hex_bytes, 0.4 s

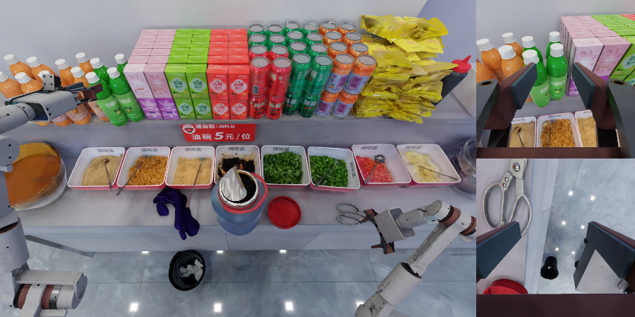R 460 803 195, 0 100 7, 20 7 -98, 78. L -412 388 488, 8 42 91, 100 0 -9, 46. Base. Camera 882, -1 84 54, 100 1 0

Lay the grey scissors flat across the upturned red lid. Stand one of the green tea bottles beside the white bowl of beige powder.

8008008008008008000008008008008008008006888FD7ED803
